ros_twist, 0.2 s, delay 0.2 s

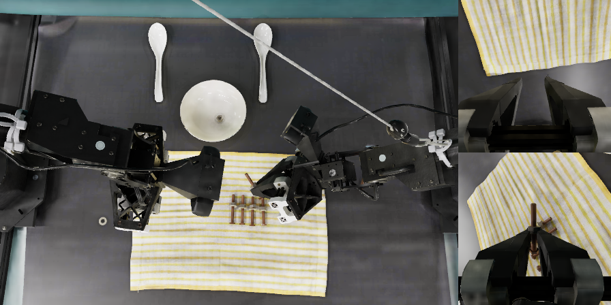R -27 -41 88, -5 78 -63, 75 -39 -54, 4. L -39 142 139, -1 1 -100, -99 11 1, 24. Camera -162 6 797, 27 1 -96, 2 -100 -1

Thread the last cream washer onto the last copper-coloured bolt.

right_twist: {linear: {x: -0.028, y: -0.033, z: -0.023}, angular: {x: -0.55, y: 0.32, z: -0.36}}
right_gripper: {position: 0.000}
left_twist: {linear: {x: -0.028, y: 0.076, z: -0.036}, angular: {x: -0.01, y: 0.00, z: -0.11}}
left_gripper: {position: 0.025}
